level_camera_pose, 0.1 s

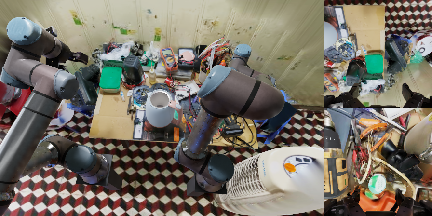R 446 969 694, 14 99 0, 3 0 100, 72. L -366 637 587, 5 88 47, -100 1 9, 87. Camera 1069, 2 87 49, 100 -2 0
R611742423514599500503500600072 L409659397505588547400501509087

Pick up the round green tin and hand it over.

R613748423514599499503500600073
